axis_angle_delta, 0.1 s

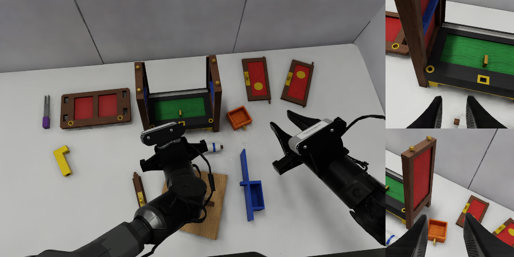R 358 -193 244, 84 35 -41, 46 -87 18, 33. L 387 36 120, 73 13 -67, 22 -98 4, 21. Camera 156 6 760, 37 -4 -93, -9 -100 1

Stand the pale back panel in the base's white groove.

right position: 1.6 1.4 -2.4; rotation: -0.92 0.37 0.17 12.5; gripper: 2.9
left position: -2.2 2.0 -1.1; rotation: -0.25 0.76 0.59 11.8; gripper: 2.2
